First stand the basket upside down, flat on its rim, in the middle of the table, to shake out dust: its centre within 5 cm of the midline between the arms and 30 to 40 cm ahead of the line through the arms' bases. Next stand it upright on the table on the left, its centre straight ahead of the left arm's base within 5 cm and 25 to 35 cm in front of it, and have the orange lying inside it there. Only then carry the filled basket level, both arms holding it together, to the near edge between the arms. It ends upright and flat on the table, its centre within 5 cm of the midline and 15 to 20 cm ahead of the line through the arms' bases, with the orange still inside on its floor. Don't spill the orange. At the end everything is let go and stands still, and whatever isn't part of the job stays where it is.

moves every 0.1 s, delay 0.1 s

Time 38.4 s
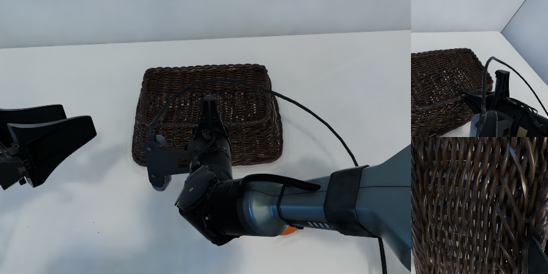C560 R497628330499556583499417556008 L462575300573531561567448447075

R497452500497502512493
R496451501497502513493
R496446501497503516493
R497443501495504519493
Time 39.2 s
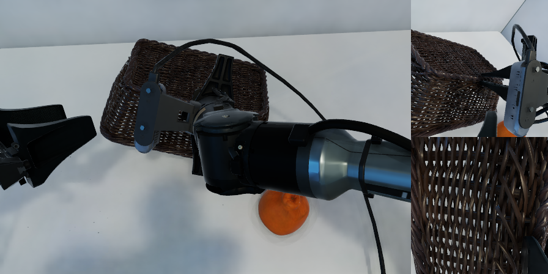C560 R494609328485569571529435570008 L462575300573531561567448447075

R494452498492502525493
R493453497492502525493
R493455497493501526493
R493457497493501526493
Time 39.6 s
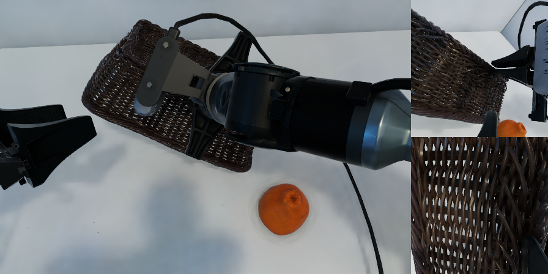C560 R494602327473573563547453575008 L462575300573531561567448447075

R492459497493501526493
R491461496493500527493
R490464496494500527493
R490466496494500527493
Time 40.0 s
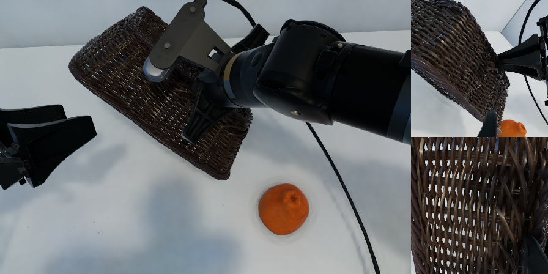C560 R492597327458573554560477577008 L462575300573531561567448447075

R491470495494501527493
R492472495495501527493
R491471495495502528493
R491468496495502528493
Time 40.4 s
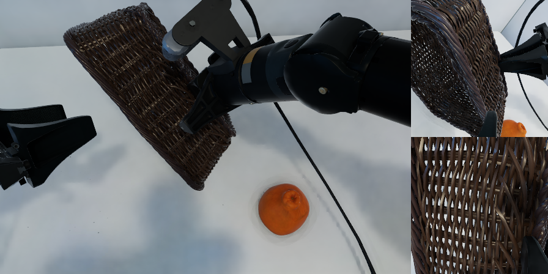C560 R490597325444568547565502576008 L462575300573531561567448447075

R491465498497502526493
R492463498498503524493
R494464499501503519493 L501503508500503499500
R497466500502502515493 L502506516500507498500
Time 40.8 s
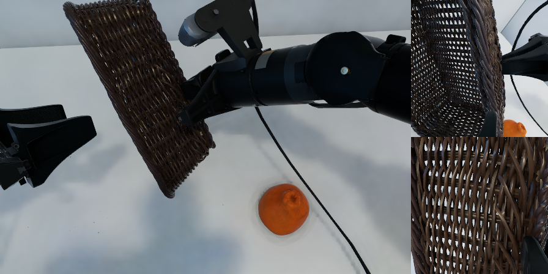C560 R487594323431559542565524572008 L462576300573531561567448447075

R499469501504501510493 L509510524500510497500
R500472501505501507493 L514510526501511496500
R500474500506500505493 L512506520502508497500
R500475500506500505493 L513503517503503499500
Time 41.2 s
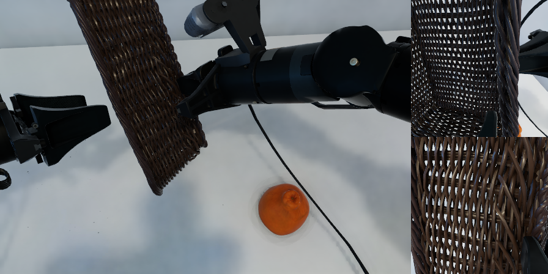C560 R487592324429557542565528571008 L466581307581529550557443441075

R500475500506500505493 L513501515
R500479500505501504493 L513500513503499501500
R500486501503501503493 L511499512
R500492501 L509498511
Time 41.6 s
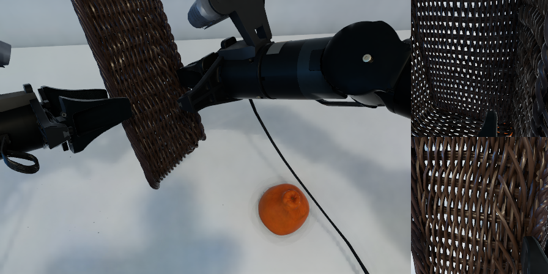C560 R487587324427552545564527572008 L470583311582529550557443441075

R500496501 L507497510
R499497500 L506497509
R499497500 L506497508
R499498500 L506497508
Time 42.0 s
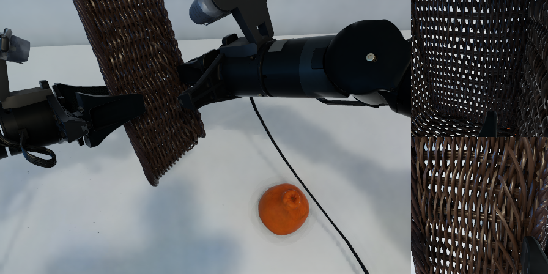C560 R487586324427551546564527572008 L473584313581530550557443441075

L505496507
L503495506502499500460
L501494504502500500460
L500494504503500500460
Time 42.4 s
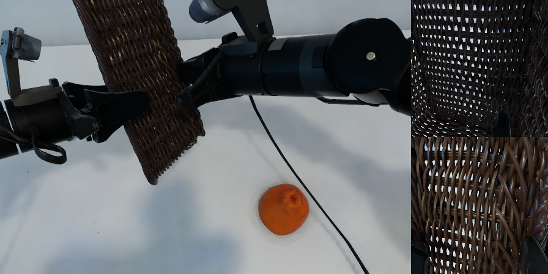C560 R487586324427551546564527572008 L475585314581530550557443441042

L499494503503500500460
L499494503503500500472
L499494502502500500487
L500495502502500500487
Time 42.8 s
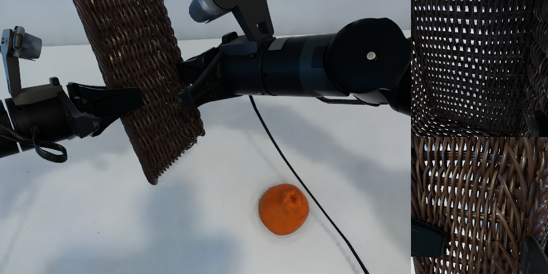C560 R487586324427551546564527572008 L475584314581529550557443441014

L500496501502500500487
R500502499 L500497501
R500502499 L499498501
R500502499 L500498501
R500503499 L500498500
R500503499
R500502499
R500502499
R500502499
R500502499
R500502499
R500502499
R500502499
R500502499
R500502499
R500502499
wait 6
R500501499500499499519
R500501499500499499519
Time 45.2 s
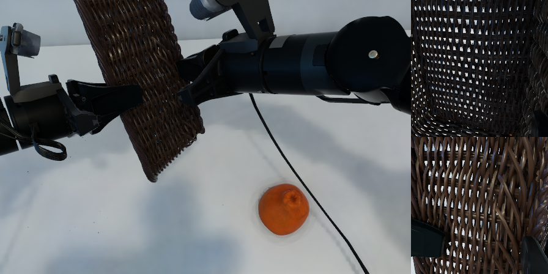C560 R487585325427550546564527571012 L475584315581529550557444440014

R507498497500499499540
R513495496501499499531
R525500490501498496540 L498503499498500501490
R535507487500498493540 L496505499498501504490
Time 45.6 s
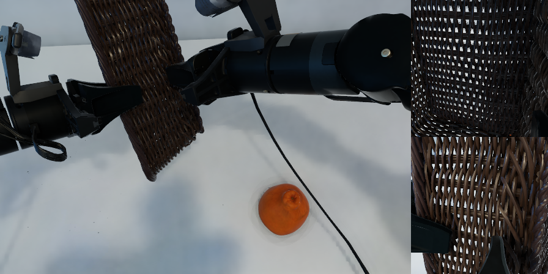C560 R490583322426550546564530571067 L475584315581529550557445439014

R530510488500497493532 L496505498498501504490
R527519487500495491515 L495508496498502507490
R527528486500494489500 L494511494497504509490
R529534484499494487500 L492513493497505512490
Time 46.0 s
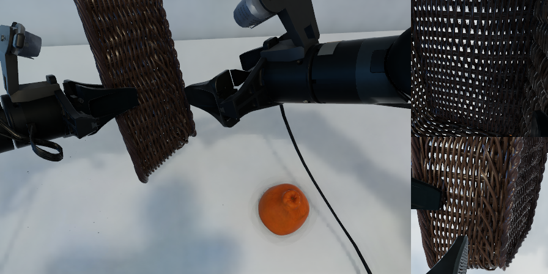C560 R500587318429556543564526572099 L472586315579536549561450439014

R521526488499495490500 L495510494498504509490
R520526488499495490500 L493513494498503510490
R523530487500494489500 L491515494497503512490
R525532486499494488500 L489516494497504514490
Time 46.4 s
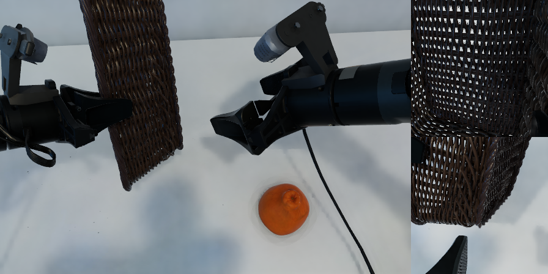C560 R507595313432563538563523574099 L470590313576546545564457436014

R525532486499493488500 L486519492497505517490
R524531487499493488500 L484522491497505520490
R522528487500493489500 L482522491497505522490
R520526488500494490500 L480521492497505524490
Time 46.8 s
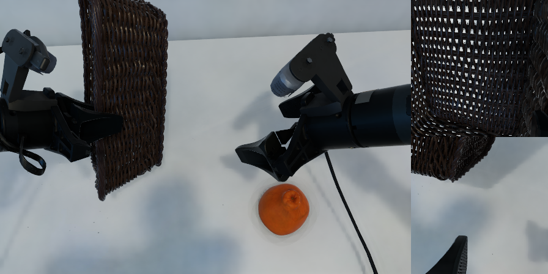C560 R514603308437571533561518577099 L465596311567562540568470433014

R519524489500495491500 L481517491497505524490
R519524490499495491500 L480515491497505524490
R519524490499495491500 L479515492497504524490
R519523489499494491500 L478514493498504524490
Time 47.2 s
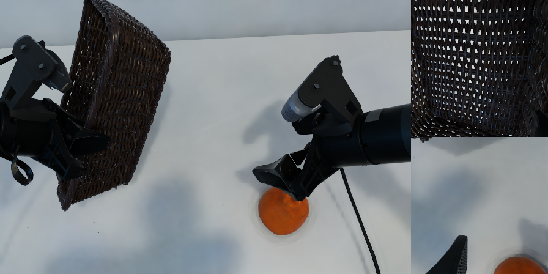C560 R520610305442576530560515579099 L459601307551580532567486427014

R518522489499494491500 L478516494498504524490
R517520490499495492500 L478517495498504524490
R515519491500495492500 L477520495499504524490
R514518492500495493500 L477522496499504524490
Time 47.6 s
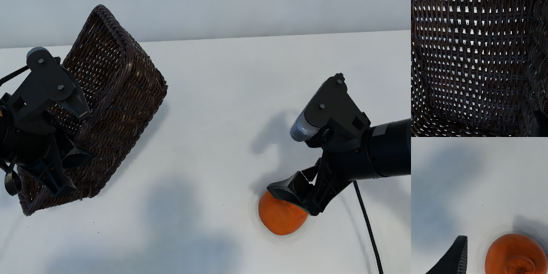C560 R525615302446580527558513580099 L452605303531591527563502422014

R514517492500495493500 L476524496499503525490
R514516493499496494500 L475527495499503525490
R513516492499496494500 L474530494498503525490
R513516492499495494500 L474531493498504525490
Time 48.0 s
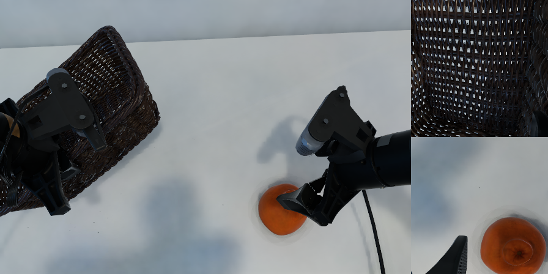C560 R528619300449582525557511581099 L446612301508597524554516418014

R513516492499495493500 L474533494499504526490
R514517492499495493500 L472535494500504526490
R513516492499496493500 L475536495500503523490
R513515492499496494500 L479534498501502518490
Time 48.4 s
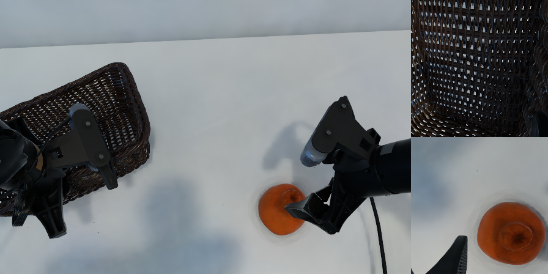C560 R531623298453585523556509583099 L438622297483596521543526414014

R511513493499496495500 L486529501502502513490
R509512494499496496500 L491525503503502508490
R508510494500496496500 L495521504503501505490
R508509495500497496500 L496519503502500504490
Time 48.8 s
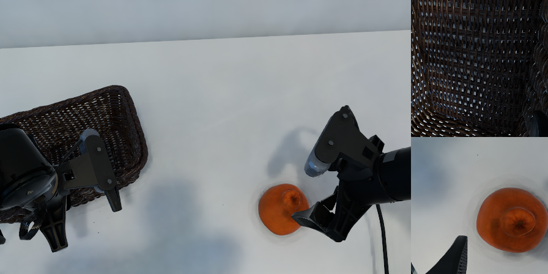C560 R533626296455587521554508584099 L434630297474594522538530413014

R507509496499497496500 L497516502502500503490
R507508497500497497500 L496515502502500503490
R506507498500498497500 L496512501502500503490
R506507497500497497500 L496512501
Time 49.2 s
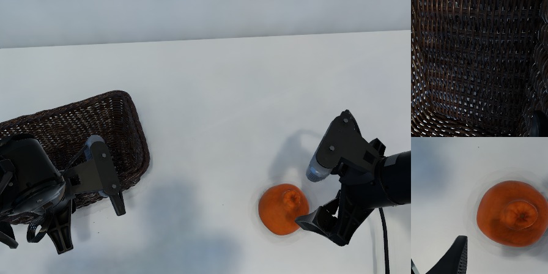C560 R534627296456587521554507584099 L434633297473594522537531413014

R506507498500498497500 L497512501
R506507498500498497500 L497513501
R506507498500498497500 L497510501
R505506499500498497500 L496509499
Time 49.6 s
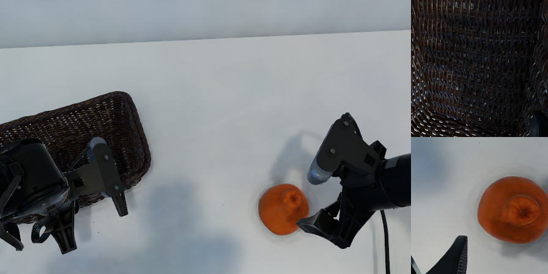C560 R535628295456588520554508584099 L434635298472593523538533413014

R504505499500498497500 L496508498
R504505500500498498500 L496508497
R504504500 L496508497
R503504499 L496507497
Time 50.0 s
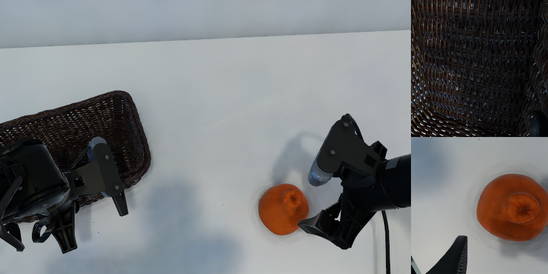C560 R536628295457588520553506585099 L434635298472593524537534414014

R502504499 L497506497
R501503499 L497505497
L498504497
L498503496
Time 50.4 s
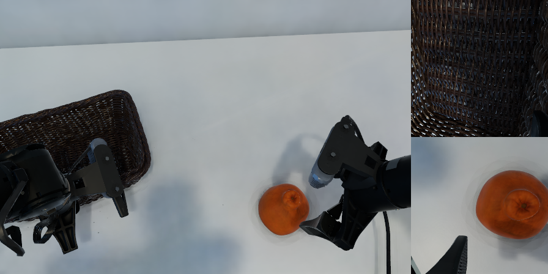C560 R536629295457588519552507585099 L434636299472592525537535414014

L498503496
L498503497
L498502497
L498502497
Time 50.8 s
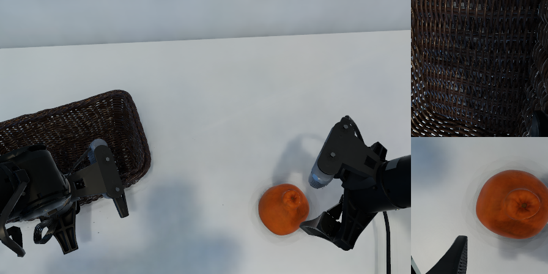C560 R536629295457588519552507585099 L434636299472592525537535414014

L498501497
R498505501 L498501498
R495510502 L498502498
R490519504 L499502498
R485524506 L499501498
R483528507 L498501497
